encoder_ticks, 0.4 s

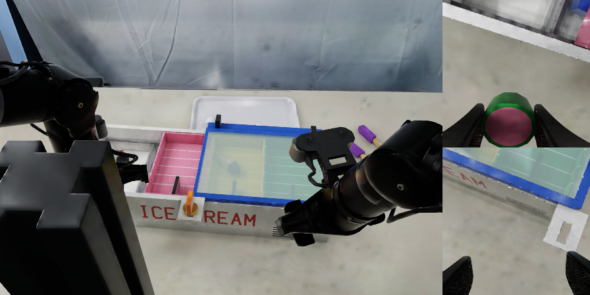R joints 39 60 -35 -8 46 23, 187 -173 151, 40 15 -91, 35 -94 0, 74. L joints -35 90 -58 1 64 -45, 229 153 116, 4 2 -100, 20 -98 -1, 40. Camera -157 -48 592, 75 2 -66, 3 -100 0
2494,2731,1648,1957,2575,2312,74,1645,3067,1393,2061,2775,1533,40

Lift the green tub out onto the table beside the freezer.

2494,2731,1648,1957,2575,2312,74,1513,3131,1421,2049,2699,1372,0
